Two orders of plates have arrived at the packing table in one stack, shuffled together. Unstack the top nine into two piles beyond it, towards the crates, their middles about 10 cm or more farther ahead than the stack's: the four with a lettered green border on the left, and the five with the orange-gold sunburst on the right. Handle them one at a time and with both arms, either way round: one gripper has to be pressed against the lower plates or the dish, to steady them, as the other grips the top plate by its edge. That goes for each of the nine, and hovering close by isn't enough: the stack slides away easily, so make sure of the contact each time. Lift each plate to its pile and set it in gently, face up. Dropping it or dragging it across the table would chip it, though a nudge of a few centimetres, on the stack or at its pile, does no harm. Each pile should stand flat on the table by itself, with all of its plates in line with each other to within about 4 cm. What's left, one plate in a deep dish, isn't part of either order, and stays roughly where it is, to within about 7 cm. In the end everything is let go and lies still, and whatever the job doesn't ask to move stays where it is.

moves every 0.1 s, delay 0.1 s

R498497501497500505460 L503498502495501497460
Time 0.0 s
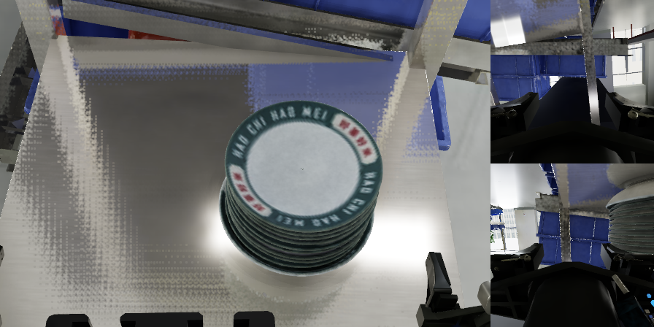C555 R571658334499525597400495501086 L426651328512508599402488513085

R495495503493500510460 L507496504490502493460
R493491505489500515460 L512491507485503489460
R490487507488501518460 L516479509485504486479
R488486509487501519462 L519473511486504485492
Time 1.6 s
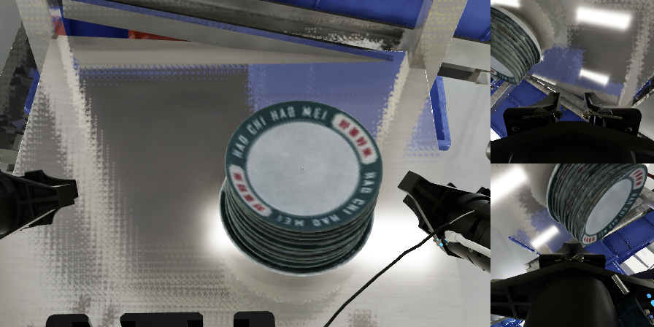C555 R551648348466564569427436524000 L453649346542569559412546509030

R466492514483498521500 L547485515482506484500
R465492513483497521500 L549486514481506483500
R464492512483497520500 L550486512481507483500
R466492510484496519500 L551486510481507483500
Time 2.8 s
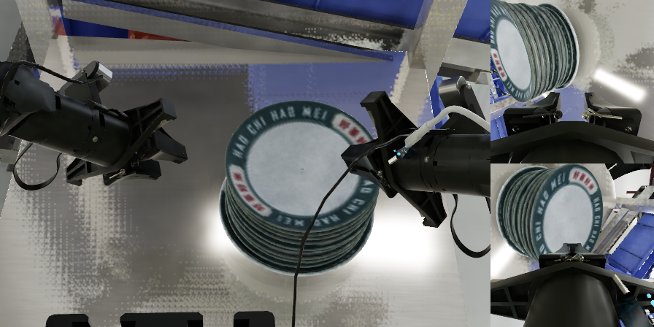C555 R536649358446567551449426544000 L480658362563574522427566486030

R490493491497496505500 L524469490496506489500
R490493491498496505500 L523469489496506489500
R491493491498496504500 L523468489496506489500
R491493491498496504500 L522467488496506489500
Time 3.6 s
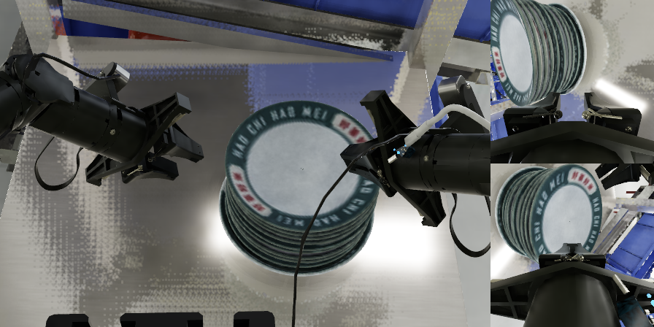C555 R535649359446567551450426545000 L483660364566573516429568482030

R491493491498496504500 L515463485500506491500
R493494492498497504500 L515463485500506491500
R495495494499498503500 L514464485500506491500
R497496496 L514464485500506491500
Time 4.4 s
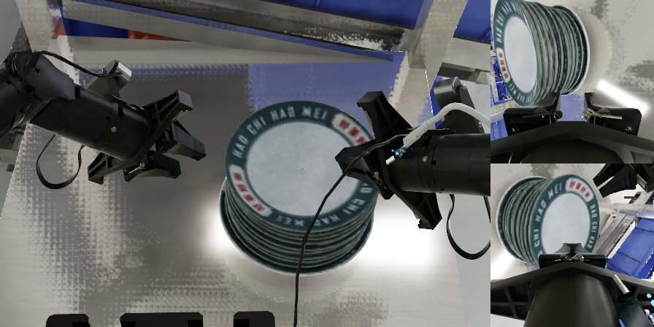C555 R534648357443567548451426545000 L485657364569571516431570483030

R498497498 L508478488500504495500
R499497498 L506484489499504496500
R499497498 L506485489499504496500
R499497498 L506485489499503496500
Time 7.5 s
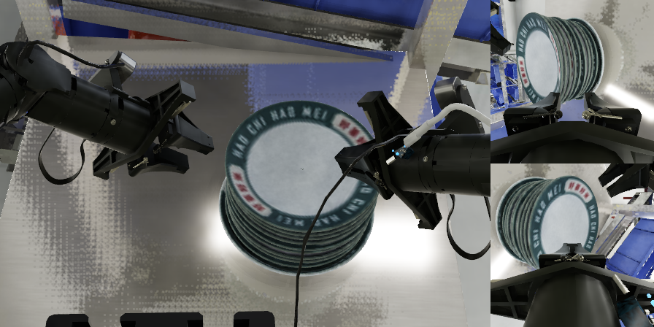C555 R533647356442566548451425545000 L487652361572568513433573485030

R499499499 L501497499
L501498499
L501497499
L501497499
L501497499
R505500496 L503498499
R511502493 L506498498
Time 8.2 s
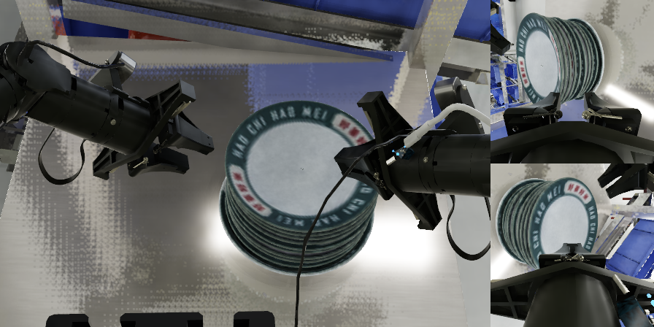C555 R533647356442566547451425544000 L487652361572568513434573484030

R517504488 L509498498
R520507484 L510498499
R521509482 L510499501
R519509483 L509500502
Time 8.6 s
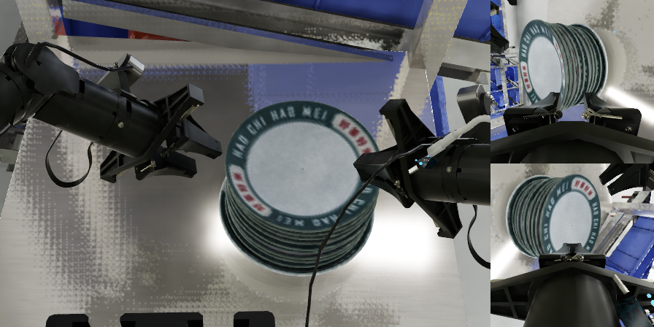C555 R540647353442565549451424543000 L490651359573568511434573485030

R512508487 L507501503
R507511489498498501500 L506502504
R505513491497499501500 L505502504
R504514491497499502500 L505503504
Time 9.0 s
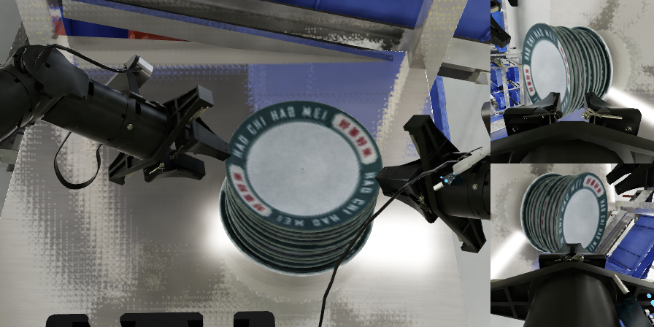C555 R545648350444566550450425543000 L492651359573568511434574485030

R502514493497499502500 L503503505
R499514494497499502500 L502503505
R498514495497499502500 L501502505
R498513496497500503500 L500502505
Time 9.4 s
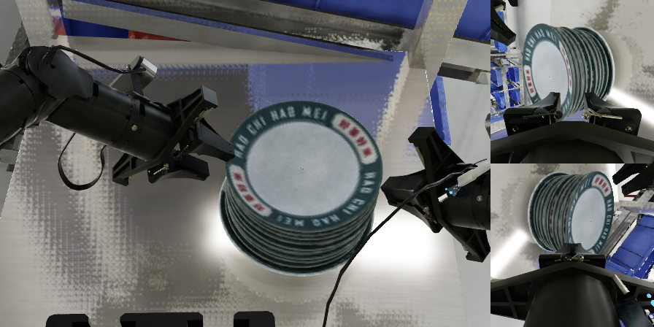C555 R546651349443566549449425542000 L493651358573568511434574485030

R498512498497500503500 L500502505
R497512499497500503500 L500503505
R497511499497500502500 L500503505
R498510499497500502500 L500503505
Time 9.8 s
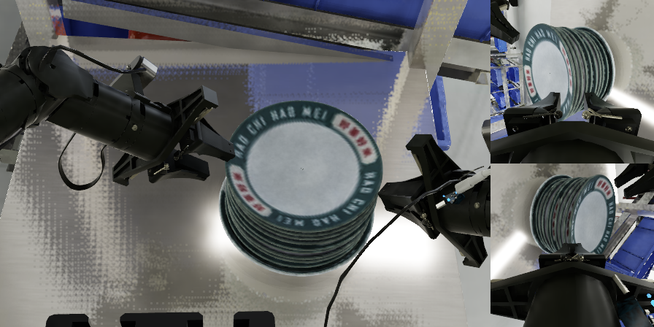C555 R546653348443565550450424542000 L493651358573568511434574485030

R498509499496500502500 L500503505
R497508498496500502500 L500503505
R497508498496500503500 L500502504
R498508498496500503500 L500500503
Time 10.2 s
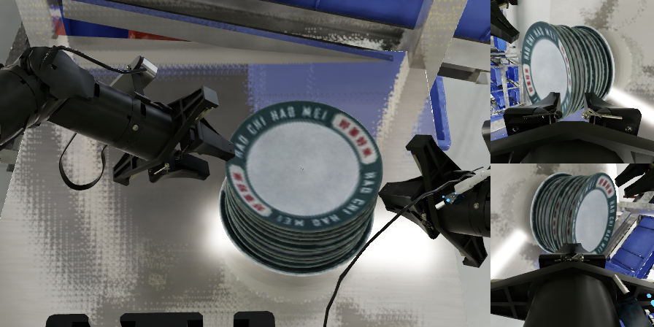C555 R546653349443565550450424542000 L493652359572568512434573485030

R498508498496500503500
R497508497496500502500
R497508497496500502500
R498508497496500502500
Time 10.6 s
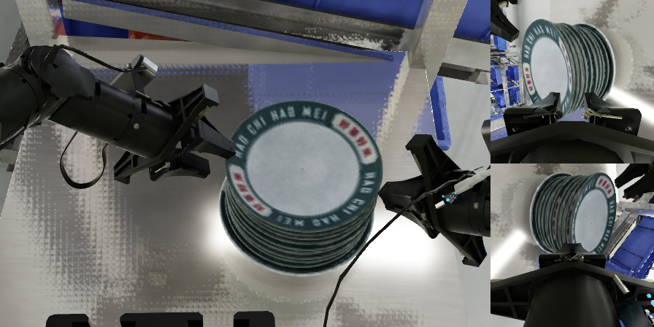C555 R546653349443565550450424541000 L493652360573568512434573485030

R498508497496500503500
R498508497496500503500
R497508497496500502500
R498508498496500502500
R498508498496500502500
R498508497495500502500
R498508497495500502500
R498508498496501503500
R498507498496501502500
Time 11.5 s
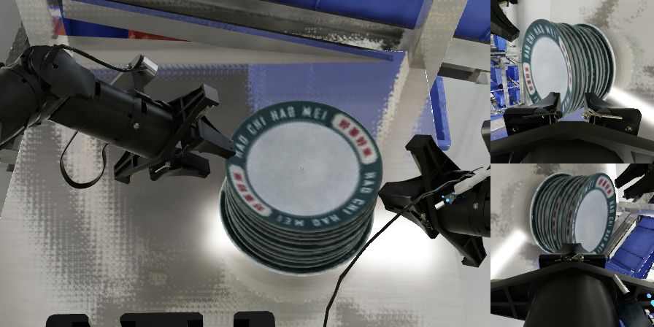C555 R546653349443565550450424541000 L493651360573568512434574485030

R498508498496500502500
R498507497496500502500
R498508497496500502500
R498507497496500502500
R498508497496500502500
R498508497496500502500
R498507497496500502500
R498507497496500502500
R498508497496500502500
R498507497496500502500
R498507497496500502500
R498508497496500502500
R498507497496500502500
R498507497496500502500
R498508497496500502500
R498508497496500502500
R498507497496500502500
R498507497496500502500
R498508497496500502500
R498507497496500502500
R498507497496500502500
R498507497496500502500
R498508498496500502500
R498507498496500502500
R498507498496500502500
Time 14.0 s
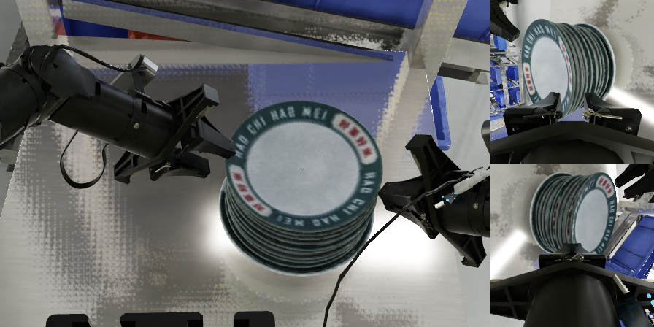C555 R546653349443565550450424542000 L493652360572568512434573485030

R498506498496500502500
R499506498497500502500
R499506498497500502500
R498506498497500502500
R498506498497500502500
R498506498497500502500
R498505498497500502500
R498505498497500502500
R498505498497500502500
R498505498497500502500
R498505498497500502500
R498505498
R498503499
R499501499
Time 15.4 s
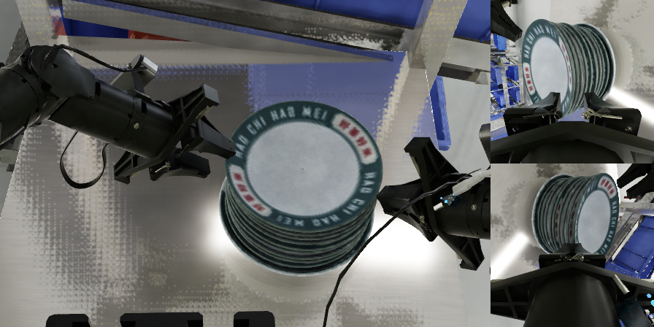C555 R546655349442566548451425544000 L493652360572568512434573485030

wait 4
R497501500 L501501500
R495502501 L502502500
R493502502 L502503501
R492502504 L503503501
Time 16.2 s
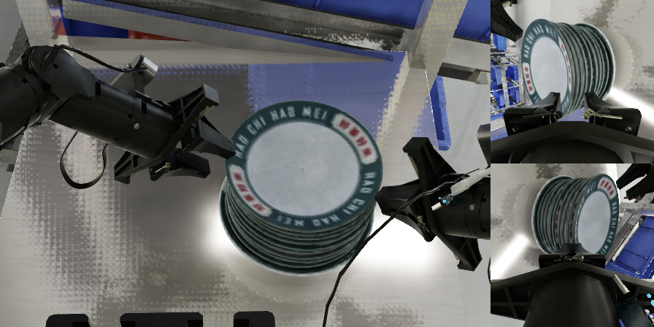C555 R544655349441566547451425544000 L493652360572568512434573484030

R492502505 L504503501
R492501505 L505503500
R493501505 L504501499
R494502505 L504500499
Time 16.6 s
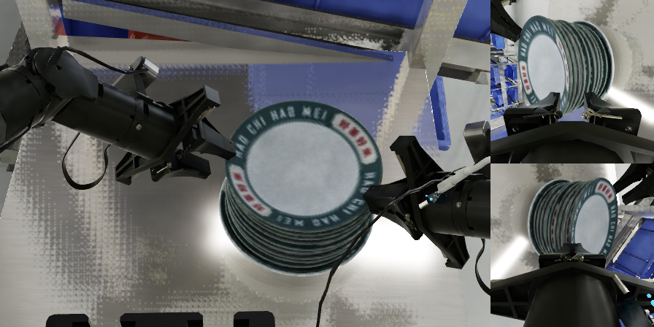C555 R541656350441566547452425545000 L493653361572568513433573484030

R494504505 L503499498
R494505504 L503499498
R497506502 L503499498
R499507501 L503499498
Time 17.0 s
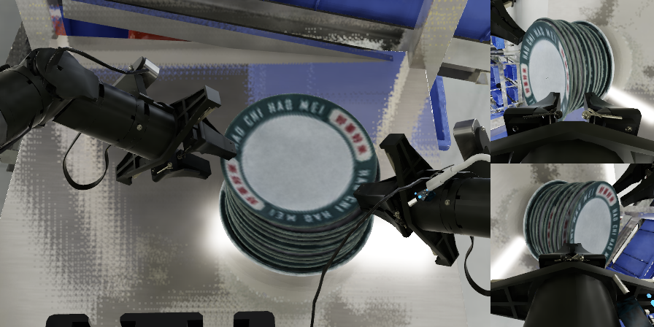C555 R539656350441565547452424544000 L493653361572568513433573484030

R501508500 L503499498
R501509499 L503499498
R501508499 L502499499
R501508499
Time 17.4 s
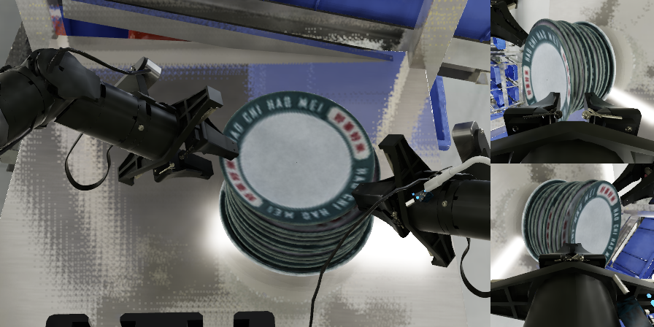C555 R539657351441564549454423544000 L494653360572568512434573484030

R502507498500499497500
R502507498500499497500
R501507498
R502506499
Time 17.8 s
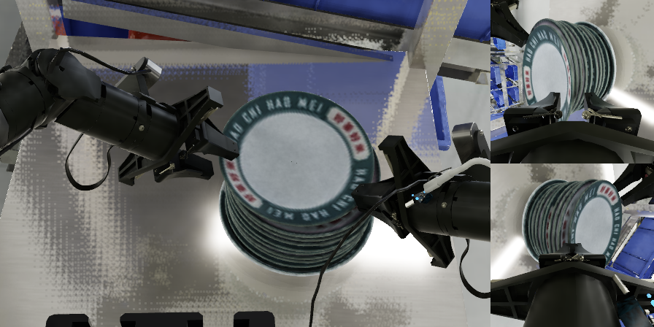C555 R539657351441564549453423544000 L494653360572568512434573484030

R502506499
R501506498
R501506498 L502501500
R501506499 L504501500
R501506498 L505502501
R501506498 L505502502
R501506498 L503502502
R501506498 L502501501
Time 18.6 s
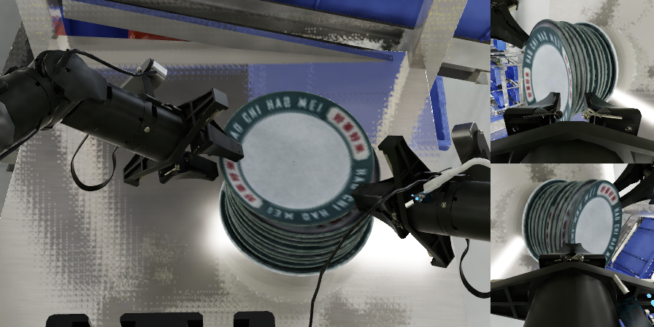C555 R539657351441564549453423544000 L496654360572568512434573485030

R501506498
R501505498
R501505498
R501504498
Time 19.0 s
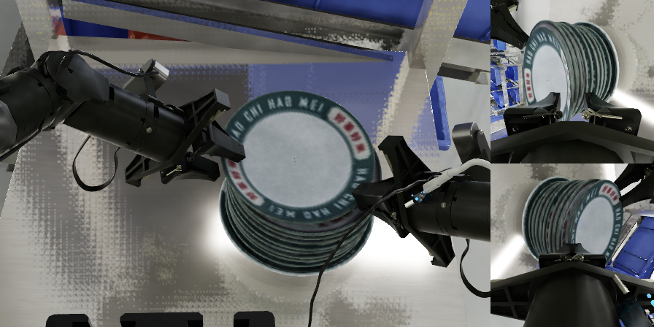C555 R539657351442564549453423544000 L496654360572568512434573485030

R501504498
R501504498
R501505498 L500500500500500500470
R501505498 L500499500500500500470
R501504498 L500499500500500500485
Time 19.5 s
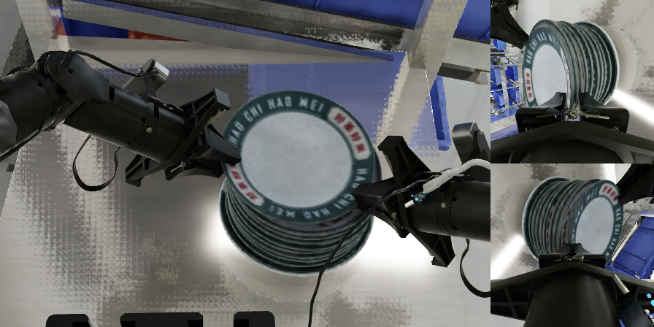C555 R539657351442564550453423544000 L497653361573567513434574486007

R500504498 L498503500499499500494
R500504498 L498503500499499501494
R500504498 L497503500499500501494
R500504498 L498503500
R500504498 L498503500
R500504498 L495493500499499499494
R500504498 L492483499499499498494
R500504498 L488472503500498496494
R501504498 L485463506501498495494
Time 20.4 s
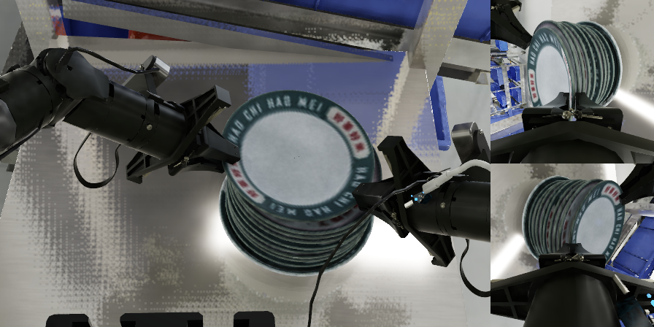C555 R539658351442564550452424543000 L496651361574566512435575485006

R501503498 L479463516502496495494
R501502498 L476463524502493495495
R501502498 L481468521502494495495
R501503498 L479475523502493495495
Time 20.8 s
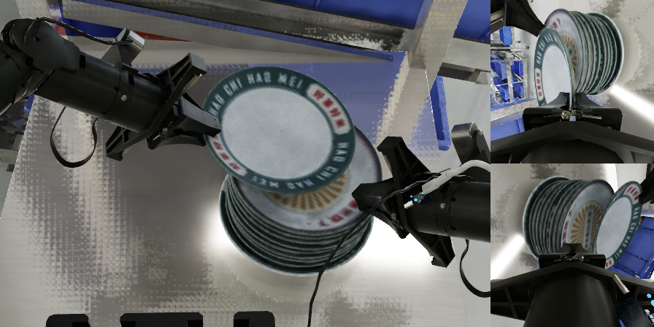C555 R539658351442565550452424543000 L489644367575564517438576482006

R500502498 L476481525502492496495
R500502498 L476484526501492496495
R500497498 L473486529502490497495
R500491499 L471487530502490497495
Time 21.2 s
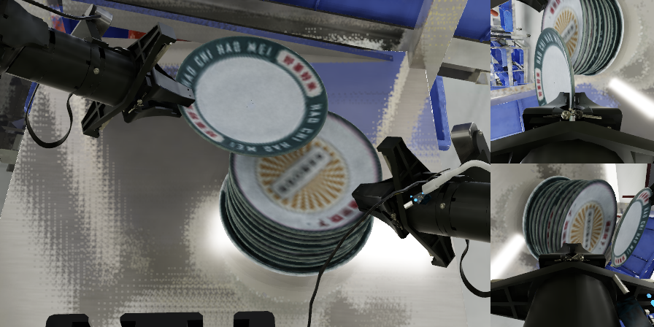C555 R539658351442565549452424543000 L481642375573564523440577477006

R500486499 L471487529502490497495
R500479499 L470491530502490497495
R500472500 L469493530502490498495
R500469501 L472493527502490498495
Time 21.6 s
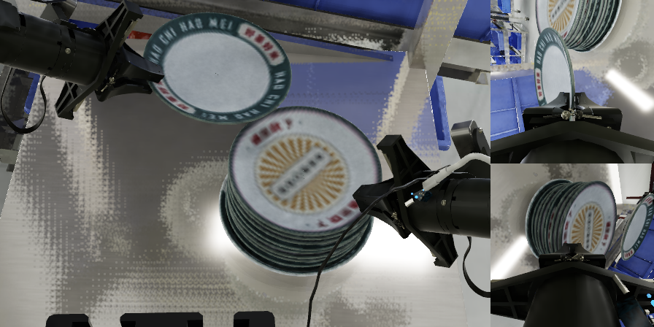C555 R540656350443568546451426546000 L471644385570564531443577470006

R505472499503500501500 L475499526502491499495
R510478495503501501500 L476505525502492500495
R511482495503501501500 L480505521502493500495
R512493498504501501500 L483511517503494500495
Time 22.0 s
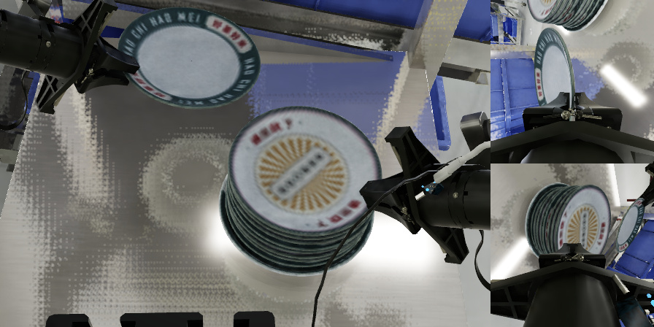C555 R541652348442568545451427547000 L463651392567566534445575462006

R512503500505500500500 L485516515504495500495
R509504501505500501500 L490511511504496500495
R506505502504500501500 L494516507503497499495
R506507504503501502500 L497519504503498498495
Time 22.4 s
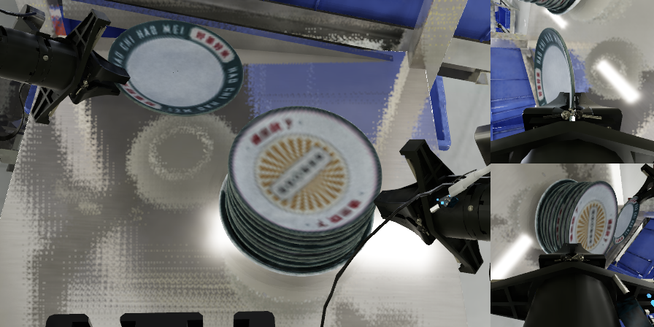C555 R545656347443568546449427545000 L460660395563568537445573460006

R504505504502501502500 L498513503504499498495
R503499505502501502500 L499517502504500498495
R501494506503501502500 L499517502504500498495
R501493506503502502500 L499511502504500498495
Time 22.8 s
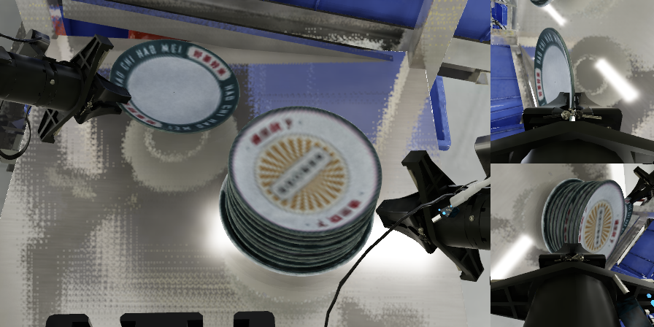C555 R546659347442568545449427545000 L459671395563568538445573460006

R500492505503502502500 L500509501503500498495
R501492505502502502500 L501505500504501498495
R501492505502502502500 L501503499504501497495
R500492505503502502500 L501504498503501498495
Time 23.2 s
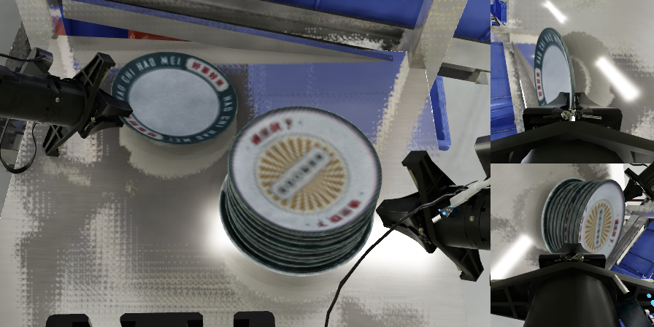C555 R546659347442568546449426545000 L459677396563566540446575461006

R500492505503501502500 L500506497
R500492505502501502500 L500507496
R500492505502502502500 L499507496
R500492504502502502500 L498509495
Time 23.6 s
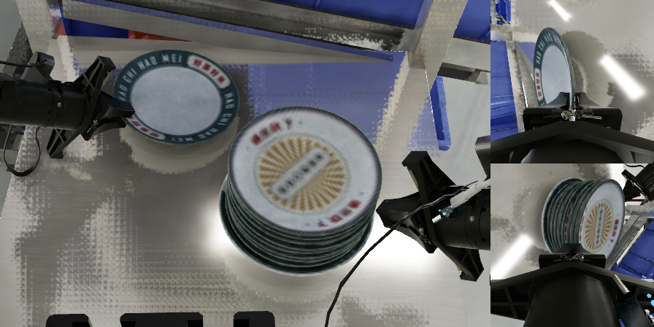C555 R546659347442568546449426545000 L460678397564564542448577462006

R500491504502502502500 L498511494
R500491505502502502500 L498513493
R500491505502502502500 L497513493498502501495
R500491505502502502500 L497512492498502502495
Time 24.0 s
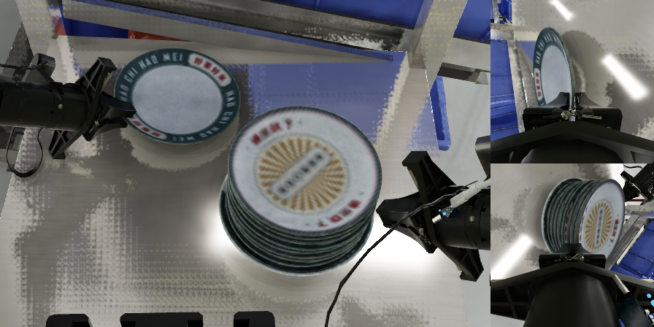C555 R546659347442568546449426545000 L460679397565563543449578463006

R500491505502502502500 L497511492497502502495
R500491505502502502500 L496511492497502502495
R500492504502501502500 L496511491497502502495
R500493504 L496511492498502502495
